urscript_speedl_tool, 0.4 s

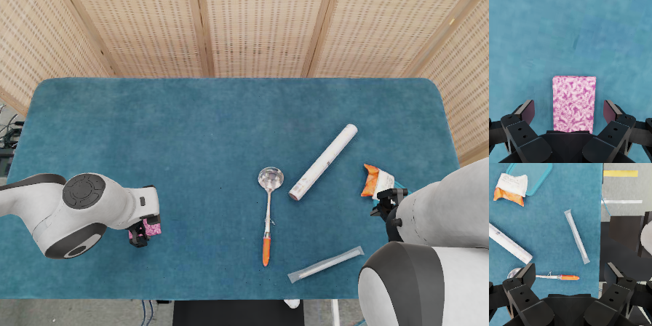R 245 551 72, 1 100 1, -2 1 -100, 85. L -279 842 157, 2 100 2, 24 1 -97, 85. Camera 873, 0 93 37, 100 0 0

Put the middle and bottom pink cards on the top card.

speedl(in_tool([0.000, 0.000, 0.000, 0.00, 0.00, 0.00]), a=5) # right
rq_move(0) # right
speedl(in_tool([-0.024, -0.001, -0.123, -0.01, 0.02, 0.00]), a=5) # left
rq_move(1) # left
